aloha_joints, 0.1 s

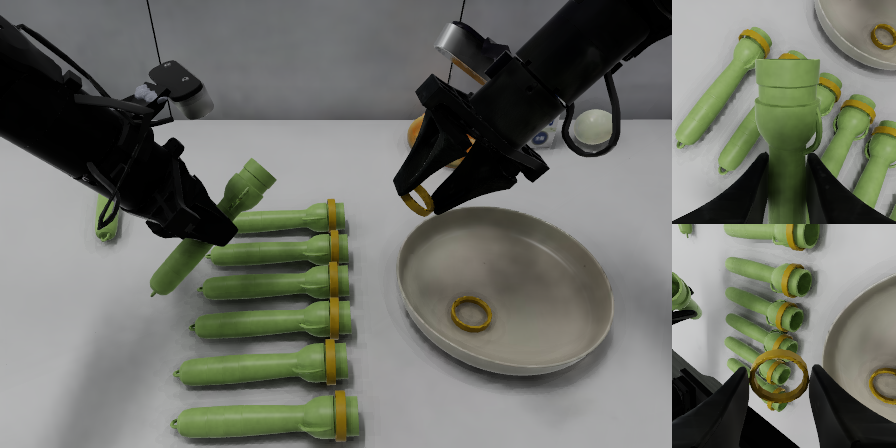R joints 14 118 -86 41 67 -15, 371 -93 134, -9 61 -79, 15 -77 -62, 38. L joints -17 107 -63 -53 37 78, 362 94 99, 19 -56 -80, -83 -53 17, 21. Camera 10 -10 429, 73 -1 -68, 0 -100 1
[-0.289, 1.869, -1.093, -0.918, 0.648, 1.361, 0.21, 0.243, 2.053, -1.508, 0.711, 1.174, -0.269, 0.38]

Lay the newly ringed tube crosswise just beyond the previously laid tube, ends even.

[-0.253, 1.944, -1.206, -1.012, 0.803, 1.635, 0.04, 0.239, 2.080, -1.538, 0.870, 1.197, -0.304, 0.24]
